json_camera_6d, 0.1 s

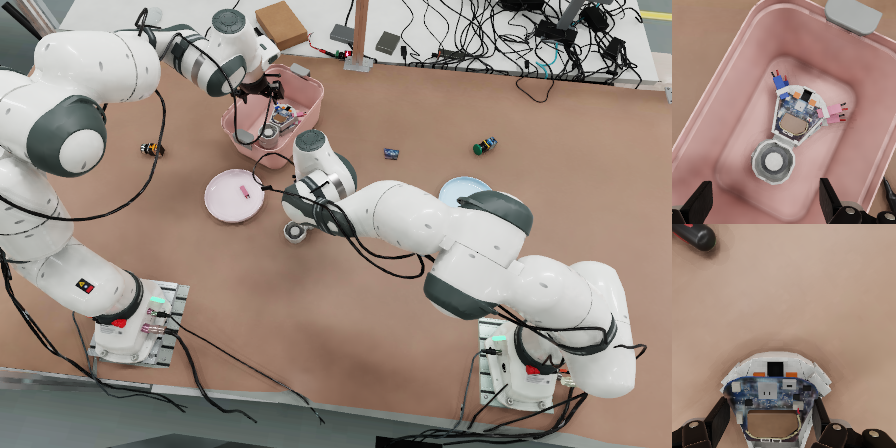R -65 -49 1205, -1 40 92, 72 64 -27, 69. L -222 -362 1169, 0 17 98, 100 6 -1, 86. Camera 1122, 2 -41 -91
{"right": {"position": [-0.065, -0.049, 1.205], "rotation": [0.699, -0.652, 0.294, 0.715, 0.644, -0.270], "gripper": 0.069}, "left": {"position": [-0.222, -0.362, 1.169], "rotation": [0.059, -0.983, 0.173, 0.998, 0.058, -0.009], "gripper": 0.086}}

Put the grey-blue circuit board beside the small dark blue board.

{"right": {"position": [-0.061, -0.048, 1.199], "rotation": [0.687, -0.660, 0.303, 0.726, 0.633, -0.269], "gripper": 0.029}, "left": {"position": [-0.222, -0.361, 1.168], "rotation": [0.058, -0.983, 0.174, 0.998, 0.058, -0.008], "gripper": 0.086}}
